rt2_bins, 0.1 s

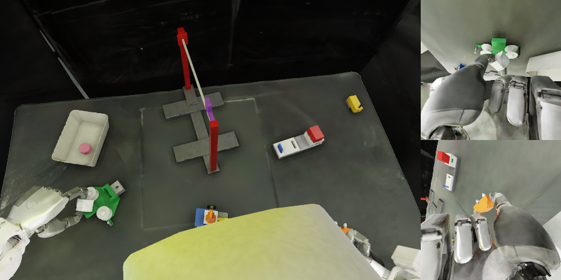R 197 -312 69, 80 -31 -51, -35 -94 1, 42, tips -53 -70 200, -50 -123 200, -27 -77 97, -7 -79 92, 11 -86 82. L 373 344 66, 20 -28 -94, 93 -23 27, 27, tips -48 76 195, -49 113 195, -27 78 98, -5 80 93, 13 86 84. Camera 171 32 800, 41 -7 -91, -17 -99 0

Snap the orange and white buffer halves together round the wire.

0 128 128 128 128 128 128 255 128 128 128 128 128 128 128 128 128 128 128 128 128 128 128 155 111 136 105 131 144 255 128 128 128 128 128 128 128 128 128 128 128 128 128 128 128
